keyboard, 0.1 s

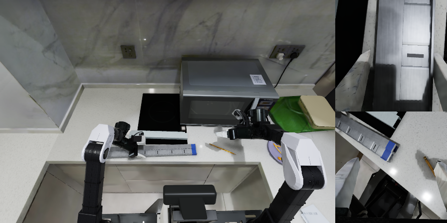R 275 706 452, -66 63 41, 74 46 48, 93. L -134 872 433, 67 74 3, 4 0 -100, 70. Camera 885, 0 77 64, 100 0 0

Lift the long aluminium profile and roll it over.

L> x41
